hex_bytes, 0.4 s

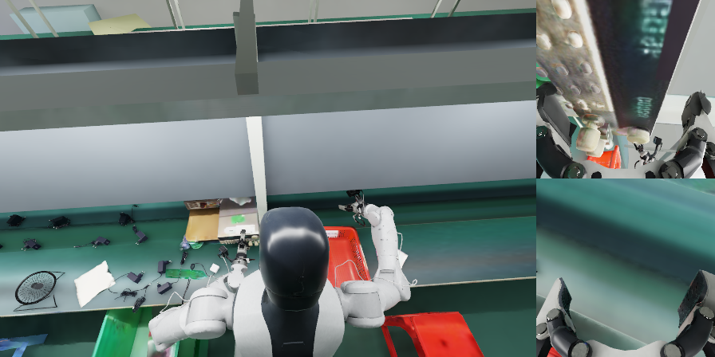R 445 1100 673, -36 60 72, 90 2 43, 120. L -158 1106 472, 6 12 99, 1 -99 12, 117. Camera 1258, -2 79 62, 100 3 0

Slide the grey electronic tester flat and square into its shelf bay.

8008008008008008000007CE76C76E8457EF8130BD
